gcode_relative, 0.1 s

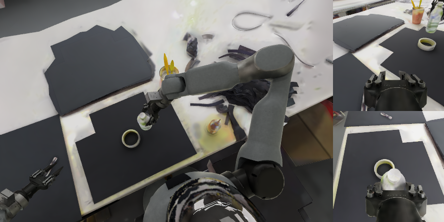R 419 10 155, 5 52 -85, 100 -9 0, 67. L 387 483 119, 51 -61 -61, -77 -64 -1, 39. Camera 99 31 1056, 33 -15 -93, -42 -91 0

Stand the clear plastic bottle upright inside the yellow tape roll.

T1 G91 G1 X-4.3 Y15.2 Z0.5 A0.3 B0.3 C-0.1 S26.0
T2 G91 G1 X-0.4 Y-6.2 Z2.4 A-0.1 B-0.1 C-0.2 S39.3
